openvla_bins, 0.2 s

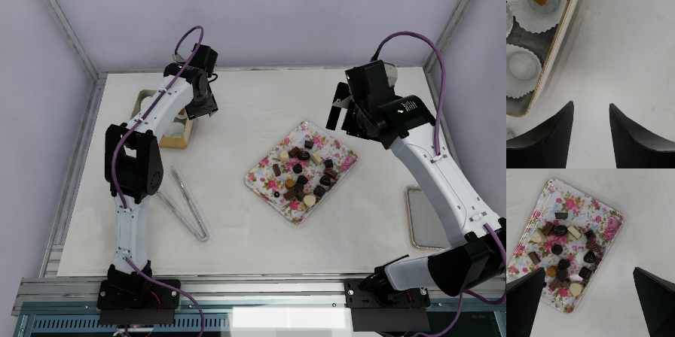R 232 -100 841, 11 -24 96, 97 25 -5, 87. L -148 -157 1063, -11 3 99, 94 -33 11, 34. Camera 948, -2 -49 -87

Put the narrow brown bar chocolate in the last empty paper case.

128 128 128 128 128 128 255 163 145 117 126 132 125 98
